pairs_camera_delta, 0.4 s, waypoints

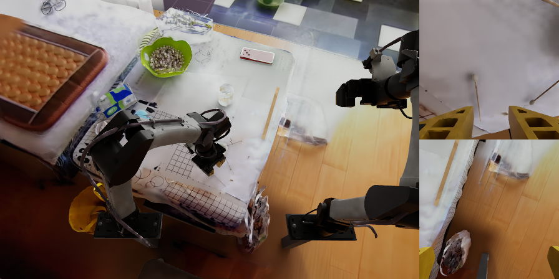R 408 -108 670, 0 4 100, 100 2 0, 93. L 17 101 875, 24 60 76, 71 -64 28, 26. Camera 849, 0 -50 -87

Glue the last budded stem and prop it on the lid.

R: grip=+1 | L: position x=-11 y=+28 z=+26 rotation rx=-5.6 ry=-4.6 rz=+2.8 grip=-1
